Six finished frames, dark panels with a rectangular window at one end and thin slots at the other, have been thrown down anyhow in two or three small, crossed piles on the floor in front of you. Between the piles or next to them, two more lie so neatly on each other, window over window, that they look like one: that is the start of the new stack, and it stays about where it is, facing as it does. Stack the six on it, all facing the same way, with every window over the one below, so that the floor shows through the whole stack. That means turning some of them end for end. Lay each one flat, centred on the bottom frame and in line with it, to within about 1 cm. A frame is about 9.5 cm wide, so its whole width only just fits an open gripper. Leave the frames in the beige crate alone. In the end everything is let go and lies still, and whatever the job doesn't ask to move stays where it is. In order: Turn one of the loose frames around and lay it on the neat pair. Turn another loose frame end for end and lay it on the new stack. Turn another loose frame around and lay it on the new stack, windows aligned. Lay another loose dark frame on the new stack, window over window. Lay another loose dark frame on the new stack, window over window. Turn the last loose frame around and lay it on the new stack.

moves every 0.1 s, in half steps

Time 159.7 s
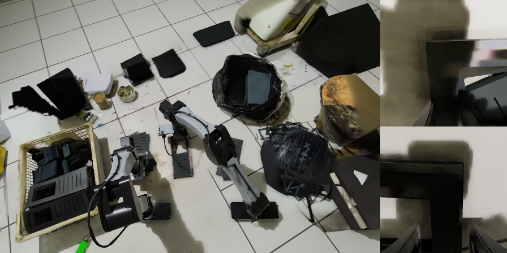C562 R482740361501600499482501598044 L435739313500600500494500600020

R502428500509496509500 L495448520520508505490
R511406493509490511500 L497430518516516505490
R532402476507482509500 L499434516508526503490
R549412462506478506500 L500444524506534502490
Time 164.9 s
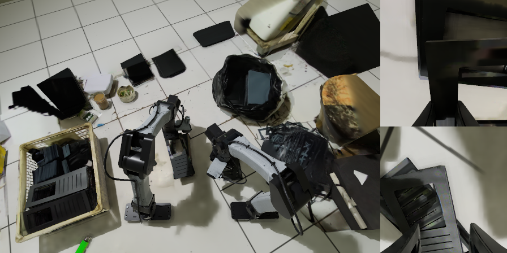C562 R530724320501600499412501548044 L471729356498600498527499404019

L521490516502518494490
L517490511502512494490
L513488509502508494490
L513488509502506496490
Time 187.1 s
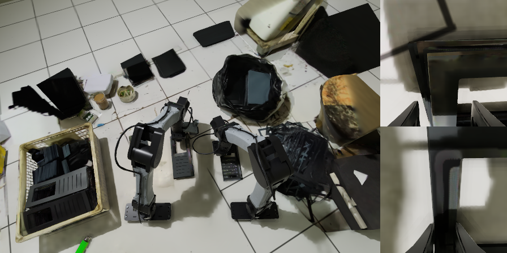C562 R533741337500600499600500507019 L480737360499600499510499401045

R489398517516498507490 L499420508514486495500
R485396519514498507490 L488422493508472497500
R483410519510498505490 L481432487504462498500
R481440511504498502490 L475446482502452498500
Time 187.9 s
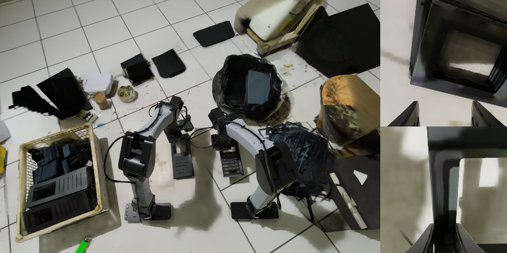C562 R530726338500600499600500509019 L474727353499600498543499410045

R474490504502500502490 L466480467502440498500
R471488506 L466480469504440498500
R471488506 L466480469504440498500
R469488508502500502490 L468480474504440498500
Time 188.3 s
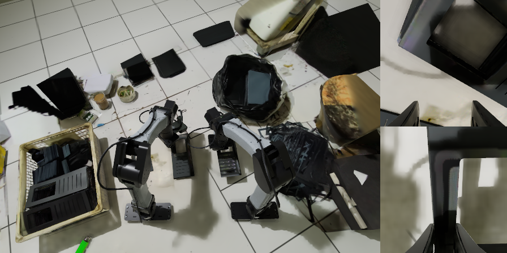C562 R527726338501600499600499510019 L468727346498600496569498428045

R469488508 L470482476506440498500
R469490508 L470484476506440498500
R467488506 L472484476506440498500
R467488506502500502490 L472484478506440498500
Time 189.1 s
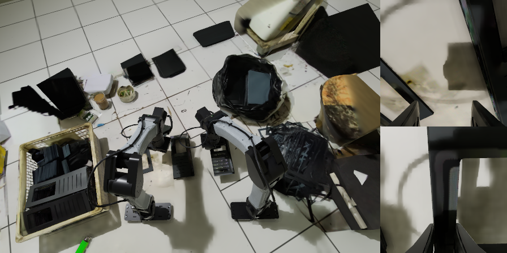C562 R518726339501600498599499512019 L459726336499600496597500477045

R464488505504500502490 L475486480506438498500
R461488507 L475488482506438498500
R461488507 L475488482506440498500
R461490507 L475488482506440500500
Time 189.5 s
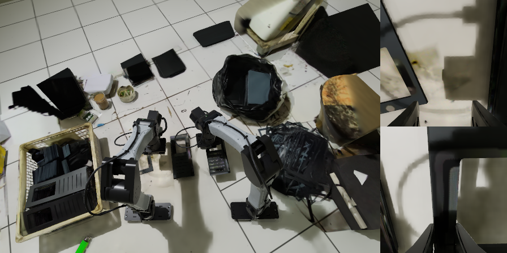C562 R514726339501600499599499513019 L455726333499600496600501502045

R462490505 L475488482506440500500
R462490505502500502490 L475488482506440500500
R461490507 L475490482506440500500
R459490507 L477490482504440500500
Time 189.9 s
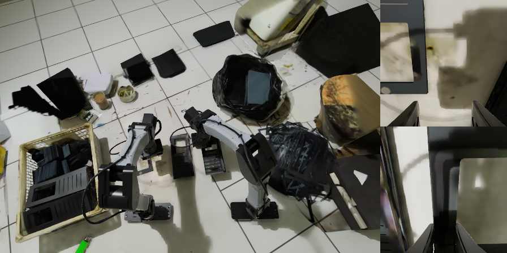C562 R509726340501600499599499514019 L452725329500600497595501531045

R457490507 L477490482504440500500
R456488505 L477490480504440500500
R456488505 L478490478504440500500
R456490505502500502490 L479490480504440500500
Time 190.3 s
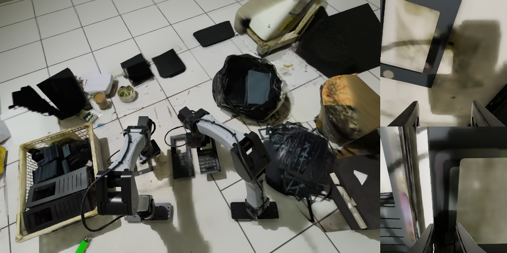C562 R502726341501600499599499514019 L448725326500600498581502559045

R455490507 L479492480502440500500
R453490507 L479492480502440500500
R452490504 L479492480502440500500
R452490504 L481492481502440500500
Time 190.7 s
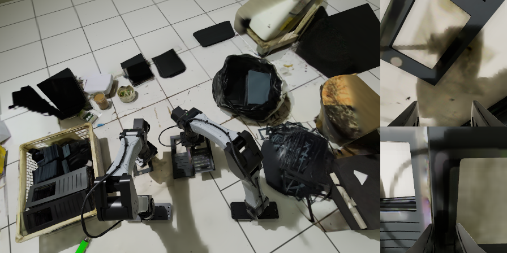C562 R496726342501600499599499515019 L446725324500600499560501580045

R452490504 L481492481502440500500
R451490506502500502490 L483492481502440500500
R449492506 L484492479502440500500
R450492504 L484492479502440500500
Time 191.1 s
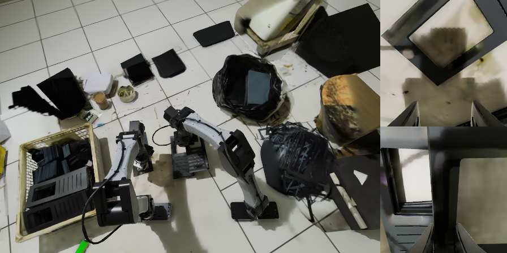C562 R490726343502600498599499516019 L443725322500600500539500592045

R448492504 L484492479500440500500
R448490504 L485494481500440502500
R447490506504500504490 L485494481500440502500
R450492504 L485494483500444502500
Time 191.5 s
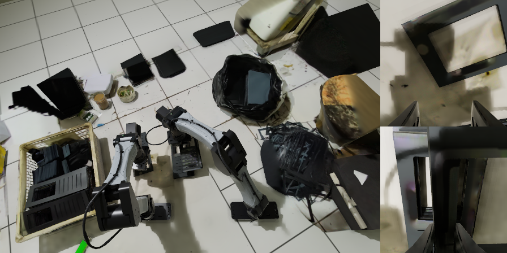C562 R481726344501600499599499517019 L441725319500600500508500600045

R456492503 L485492483500450502500
R462492501 L489494485500458502500
R474492500 L491494487500468502500
R476490500 L491494489500472502500
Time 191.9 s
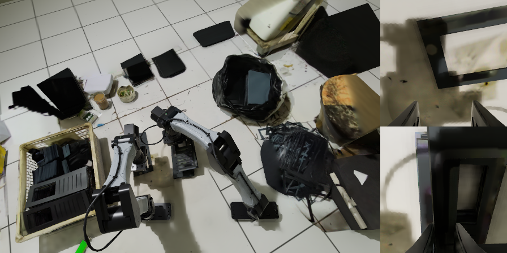C562 R477726344501600499598499517019 L440725318500600500489500599045

R476490500 L491494489500474502500
R474492500 L491494487500474502500
R476494498 L491494487500476502500
R478492498 L493494487500478502500
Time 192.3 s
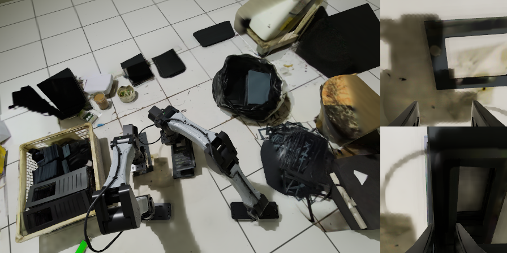C562 R474726345501600499598499517019 L440725318500600500478500598045

R478492500 L493494489500478500500
R482492499 L493494489500484502500
R488494497 L495494490500488502500
R490492495 L497494490500494502500
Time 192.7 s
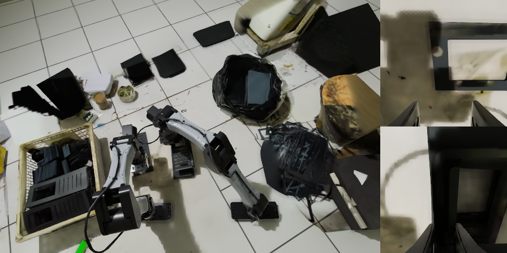C562 R473726345501600499599499517019 L439725317500600500472500596045

R492492497 L497494492
R492492497 L497496492
R492492497 L497496492
R492494497 L496496494
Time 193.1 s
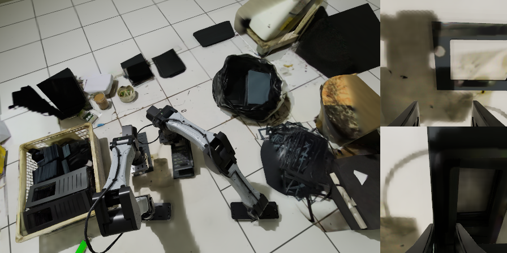C562 R472725345500600500599500517019 L439724317500600500471500596045

R494496498 L496498496
L496498498
L496500498
hold
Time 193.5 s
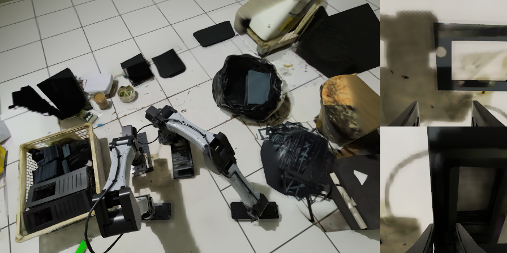C562 R471725345500600500599500517019 L439724316500600500471500596045

hold
hold
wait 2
R499514492500502500490 L502528500500498498500
R499526486500504500490 L504552500
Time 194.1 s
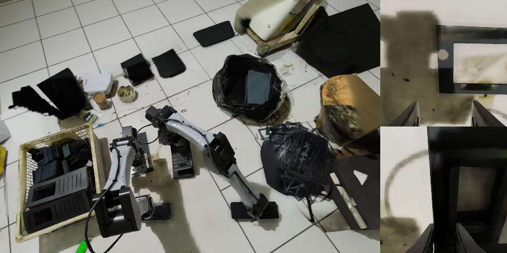C562 R471726344500600500599500516019 L439726316499600500470500596045

R501530482 L504550500
R505522484498504498490 L506548498
R503512492 L506544502
R502510494502504502490 L506542500
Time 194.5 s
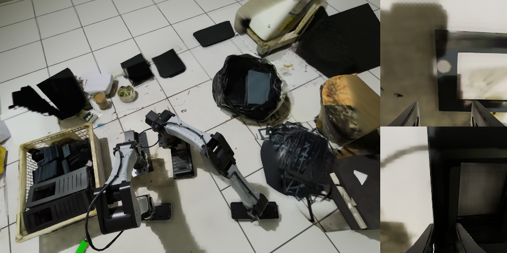C562 R471731343502600499599498515019 L439734315499600500470500595045

R502510494 L506536500
R503506492 L506530502
R502498494 L506522504
R502498496 L506520504
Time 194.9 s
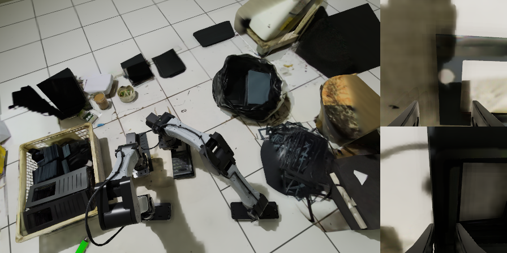C562 R471734342502600498599498514019 L439738315499600499469501595045

R502500498 L506520504
R502504498 L506522502
R504502496 L506518502
R504498496 L506516502
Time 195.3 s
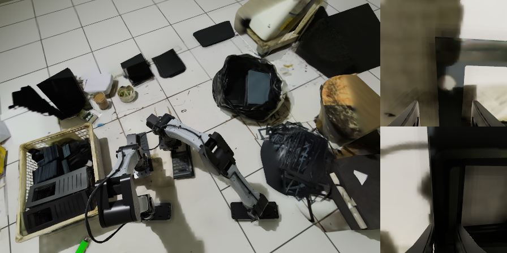C562 R471736342502600499599498514019 L439740315499600499469501595045

R502496498 L504514504
R504496496 L504512504
R504496496 L506508504
R504496496 L506506504
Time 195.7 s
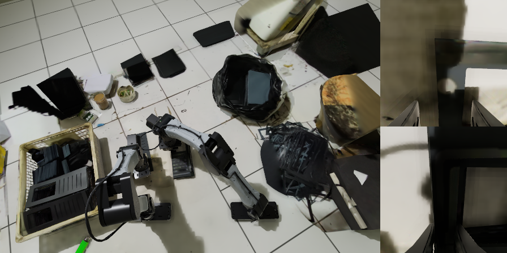C562 R471737342502600499599499513019 L439741315499600499469501595045

R504496496 L506506504
R504496496 L506506504
R504496496 L504504502
R504496496 L504502502
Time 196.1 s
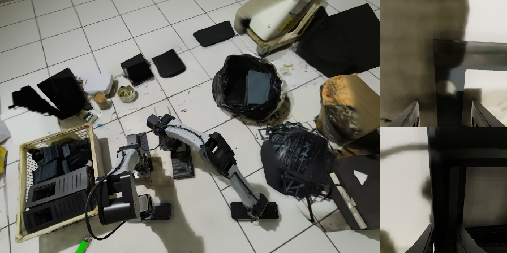C562 R471737342501600499599499513019 L439742315500600499469501595045

R504496496 L504502502
R504496498 L504500502
R502496498 L504500502
R500496500 L504500502
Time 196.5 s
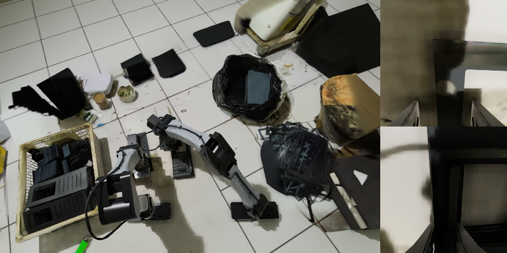C562 R471737341501600499599499513019 L439742315500600499469501595045

R500496500
R500496500
R500496500
R500496500
R500496500
R500496500
R500496500
R500496502
R500496502500500500527 L502500500500500500464
R500496502500500500527 L500500500500500500464
R498496504500502502517 L500500496498498500483
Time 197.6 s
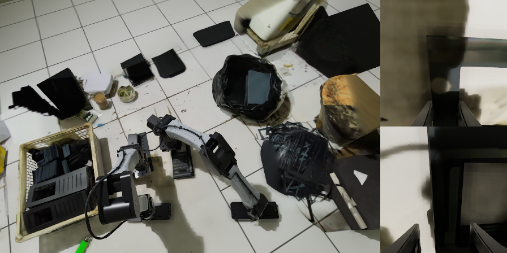C562 R472737341501600499599499513045 L439742316500600500470500595021

R498496504 L498500496498498500489
R498496504 L498500498500498500489
R498496504 L498500498500498500489
R494474506504500506500 L497486508508498503490
R491450509507500511500 L495474516518498503490
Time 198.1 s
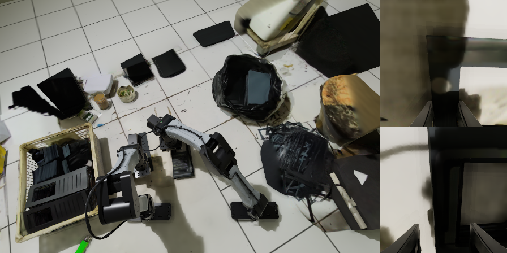C562 R471736341501600500599500513045 L440742316500600501469499595021

R493420508509500511500 L496438522520506503490
R499400508511500511500 L497406520516514505490
R512404507510500507500 L502406524510528505490
R526418504508500501500 L505416536508540503490
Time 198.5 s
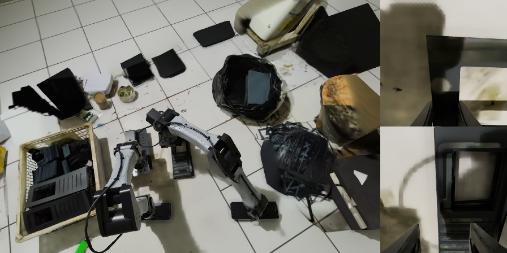C562 R473721341497600503599503513045 L441731316501600502475498597021

R540440503506500496500 L512444529502550502490
R546456505508500495500 L514462529500554504490
R554464506508500495500 L516478529500558504490
R566476503509502491500 L514482529500558504490
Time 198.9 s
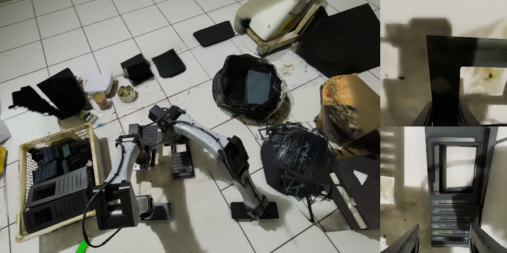C562 R478712339497600506599503514045 L444727319502600498500502600021

R568482505509502491500 L514484531504560504490
R566484505509502493500 L512484533506560504490
R564484507510502495500 L511484535508560503490
R559484510510502495500 L511484539508560503490
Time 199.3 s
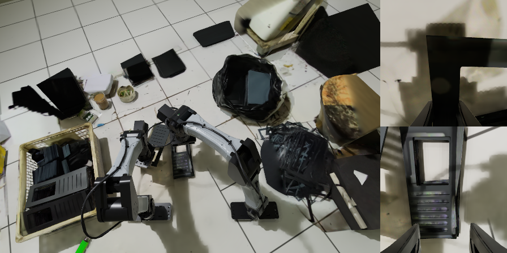C562 R487707338499600510599500513045 L447726322502600496528503596021

R560484508510500495500 L513484539508562503490
R558484508510500495500 L515484539508562503490
R560484508512500495500 L515484537508562503490
R557484510512500497500 L515482537508562503490
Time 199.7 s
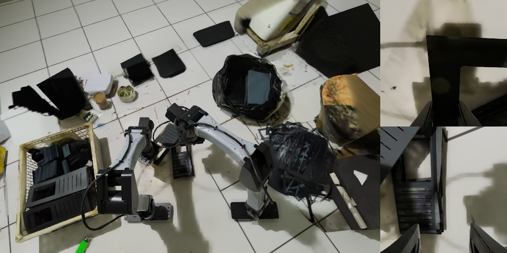C562 R495703337499599514599500514045 L450726325502600495551503586021

R559484510512500495500 L513482539510562503490
R560486508510500495500 L513484539510560503490
R558486508510500495500 L515484539510560503490
R558486508510500495500 L515484541510562503490
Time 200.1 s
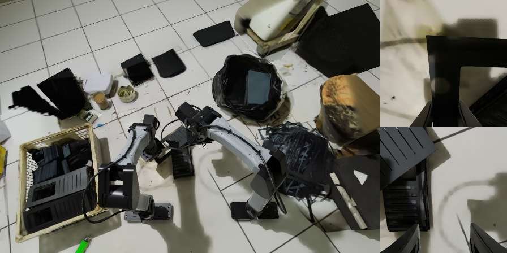C562 R504697336498598520599499514045 L453726328501600495576502565021

R558486508510500495500 L515484543510562503490
R558488508510500495500 L515484543510562501490
R558488508510500495500 L515484543510562501490
R558488508510500495500 L517484543510562501490
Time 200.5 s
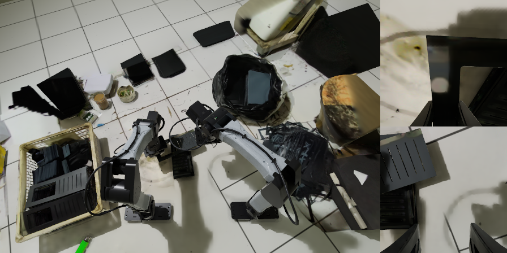C562 R513692336497597526599499513045 L456726332501600495591501541021

R556488506510500495500 L517484543510562501490
R556488506509500493500 L519484542510562501490
R556488506509500493500 L519484542510562501490
R558490506509500493500 L519484542510562501490
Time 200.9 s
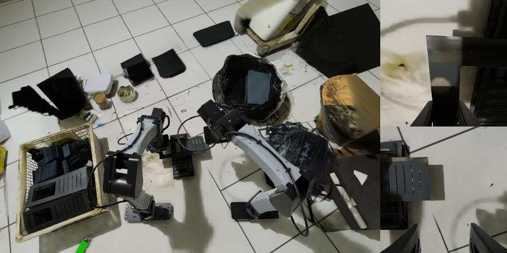C562 R520687336496595532599499513045 L460726336501600495599500514021

R560490502507500492500 L517484541510562501490
R560490502507500492500 L517484541510562501490
R560490500507500490500 L519484540508564501490
R560492500505500490500 L519484540508564501490
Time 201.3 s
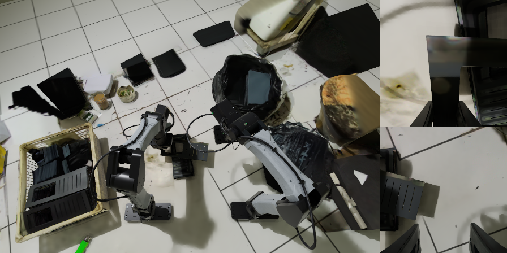C562 R529682336496592538599499513045 L463726340501600495599498485021

R558492500505500490500 L519484540508564501490
R558494500503500490500 L519484538508562501490
R558494498503500492500 L519484538508562501490
R556494498503498492500 L519486536508562501490
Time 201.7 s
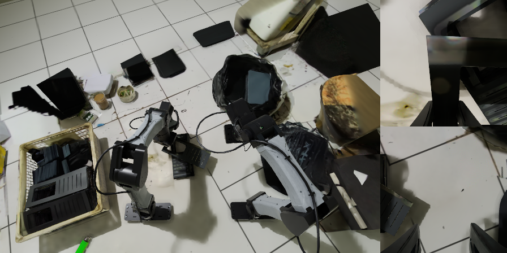C562 R538677335497590544599498511045 L466726345501600496590497458021

R554494498503498492500 L517486535508562501490
R552494498502496494500 L517484535508562501490
R550496498500496494500 L519484538506564500490
R546496495500494496500 L519484536506564502490
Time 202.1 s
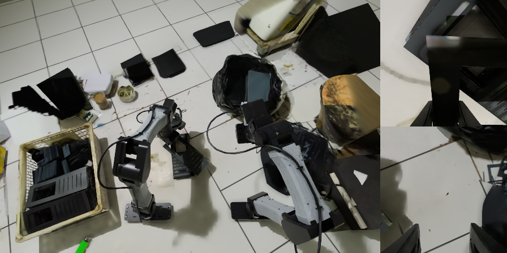C562 R547673335500587549599495509045 L469726349501600496575497434021

R544494497500494496500 L519486536508564503490
R544492497500494498500 L519484536508562501490
R526500500498494498500 L512484529506546500490
R522496502498492500500 L510484527506542500490
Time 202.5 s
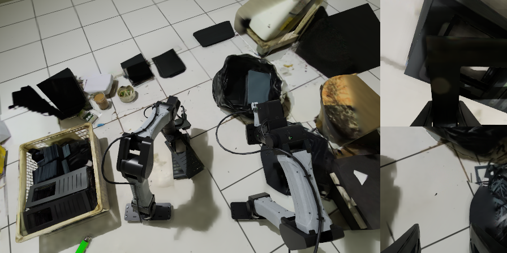C562 R555670333501586552599493509045 L472726352501600496556496417021

R522494504498494500500 L510486525506540502490
R524490504500496500500 L512486525508540503490
R514490507 L508486523506532502490
R512490507502496502500 L506486521506528500490
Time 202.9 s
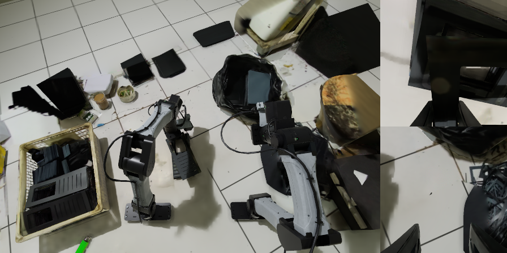C562 R558669333501585552599492510045 L474726353500600496543496410021

R512492507 L506486523506526500490
R512492505502496502500 L506486521506526500490
R512492505 L508486521506526500490
R510492507502496502500 L509486519506526500490
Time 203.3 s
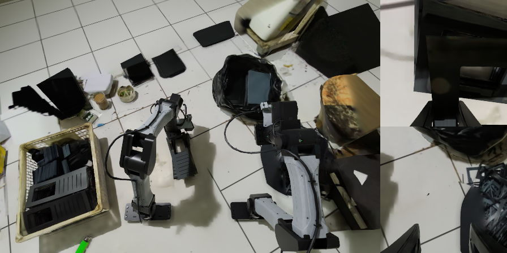C562 R561668332501584554599492510045 L474726355500600496534496406021

R509492509 L509486519506524500490
R505496508 L505486516506518500490
R501498508 L505486514506512500490
R499500508 L503486512506508500490
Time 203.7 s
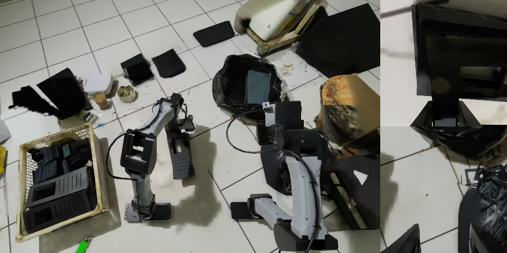C562 R562667332501584554599492511045 L475726355500600496526496404021

R499500508 L503486512506508500490
R499500508 L503486512506506500490
R501500508 L501488510506504502490
R499502508 L500492506
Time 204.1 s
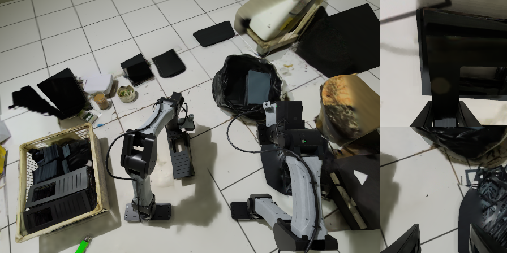C562 R562666333500584555599493511045 L475725357500600498524498403021

R499504508 L500494504
R500506506 L500494502
R500502504 L500496502
hold
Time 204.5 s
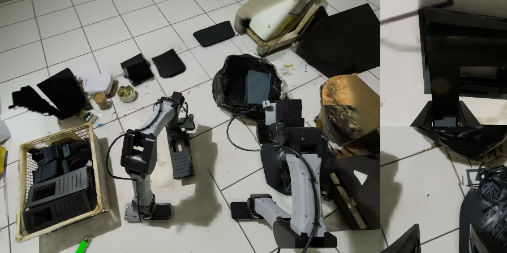C562 R562667333499584554599493512045 L475725357499600499524499403021

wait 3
L507512511500508498490
L515524519500512498490
L515528517498514500490
L513536513498512500490
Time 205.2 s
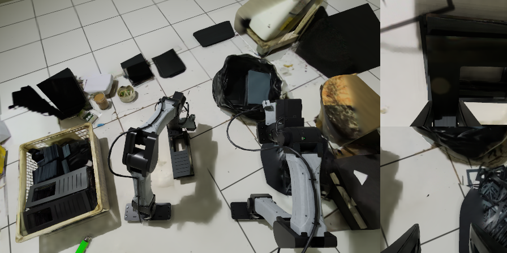C562 R562667334499584554599493512045 L477727358499600498519499402021

L511536513498510500490
L509534513498508500490
L505532508498506500490
L506528506
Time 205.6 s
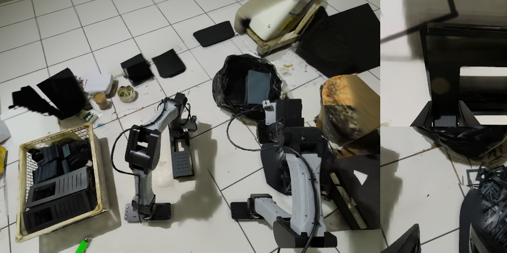C562 R562667334499584554599493512045 L478730360499600499515499401021

L504526504
L500532498
L498532494
L497534488494500502490
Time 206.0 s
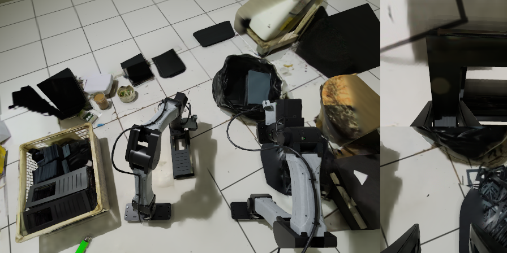C562 R562667334499584554599493512045 L478731362500600501515501401021

L497536486492500501490
L497534486492500501490
L497530486494500502490
L497526488494500502490
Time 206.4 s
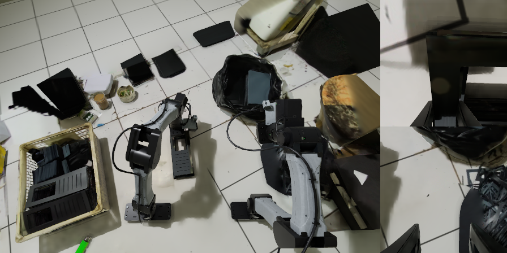C562 R562667334499584554599493512045 L478732362500600501515501401021

L497524486494500502490
L497524488494500502490
L497524488494500502490
L497520490
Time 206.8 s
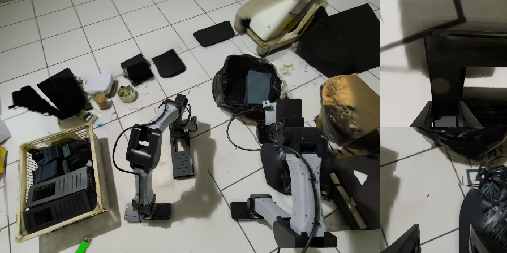C562 R562667334499584554599493512045 L478733361499600500515500401021

L497514492
L498506496
hold
hold
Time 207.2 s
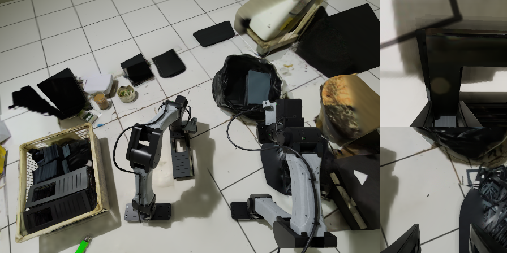C562 R562667334499584554599493512045 L478735360499600498515498401021

hold
L500500500500500498525
L500500500500500498525
L500500500500500500516
